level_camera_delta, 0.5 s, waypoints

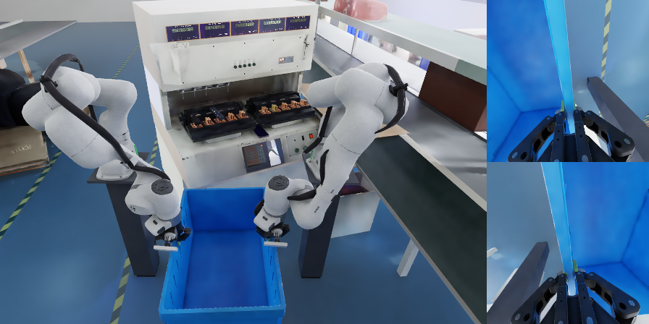R 115 955 866, -1 98 17, -100 0 -4, 16. L -272 957 851, -1 98 18, -100 -1 -4, 16. Camera 800, 0 55 83, 100 0 0

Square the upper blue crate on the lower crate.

R486510497500501500484 L488510501500501500485
